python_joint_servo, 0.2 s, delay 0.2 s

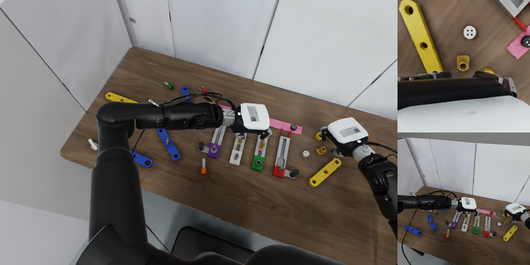R joints -30 -42 32 -3 -54 -1 35, 500 -234 64, 0 0 -100, 77 64 0, 35, tips -47 129 170, -43 180 167, -39 122 101, -55 121 97, -76 122 92. L joints -59 43 -76 -5 26 2 -10, 426 30 104, -2 -13 -99, 24 -96 12, 49, tips 31 123 178, 29 188 176, 27 120 107, 46 120 106, 67 124 106. Camera 56 99 807, 42 13 -90, 31 -95 0
right.servo_j([-0.526, -0.740, 0.554, -0.053, -0.935, -0.022, 0.608])
right.gripper.move(0.035)
right.move_thumb(-0.047, 0.129, 0.170)
right.move_index(-0.043, 0.180, 0.167)
right.move_middle(-0.039, 0.122, 0.101)
right.move_ring(-0.055, 0.121, 0.097)
right.move_little(-0.076, 0.122, 0.092)
left.servo_j([-1.035, 0.745, -1.319, -0.087, 0.451, 0.041, -0.177])
left.gripper.move(0.049)
left.move_thumb(0.031, 0.123, 0.178)
left.move_index(0.029, 0.188, 0.176)
left.move_middle(0.027, 0.120, 0.107)
left.move_ring(0.046, 0.120, 0.106)
left.move_little(0.067, 0.124, 0.106)

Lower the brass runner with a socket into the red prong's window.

right.servo_j([-0.522, -0.735, 0.563, -0.031, -0.936, -0.030, 0.598])
right.gripper.move(0.031)
left.servo_j([-0.854, 1.068, -1.207, -0.134, 0.368, -0.002, -0.025])
left.gripper.move(0.045)
